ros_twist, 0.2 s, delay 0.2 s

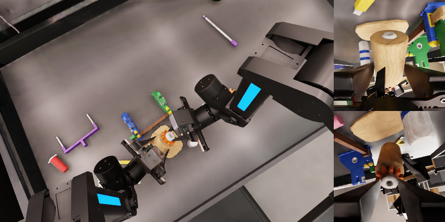R 333 -22 122, 11 84 -53, -95 25 21, 29. L 333 31 86, 19 -85 -48, 98 14 14, 56. Camera 298 22 767, 16 -11 -98, -58 -81 -1

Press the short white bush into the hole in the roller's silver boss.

right_twist: {linear: {x: 0.007, y: -0.004, z: -0.005}, angular: {x: -0.05, y: -0.03, z: -0.02}}
right_gripper: {position: 0.041}
left_twist: {linear: {x: -0.001, y: -0.004, z: 0.001}, angular: {x: 0.00, y: 0.00, z: 0.00}}
left_gripper: {position: 0.015}
